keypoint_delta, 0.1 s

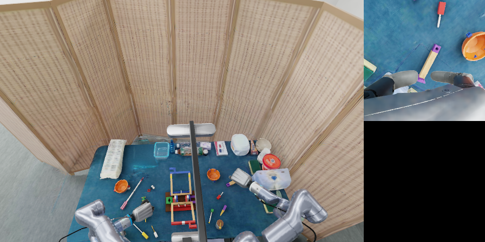R 340 1061 510, 4 99 13, -77 -5 64, 18, tips -10 101 114, -23 125 133, -28 81 85, -45 83 78, -63 85 73. L -217 1173 399, -11 85 52, 96 -4 27, 27, tips -5 92 120, 14 121 146, 16 84 79, 34 90 74, 51 88 66. Camera 1247, 0 72 69, 100 0 0

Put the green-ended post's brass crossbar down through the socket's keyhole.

R500500500505500496496499504t500500499i500500500 L497517489505501500493499499t500500500i500500500
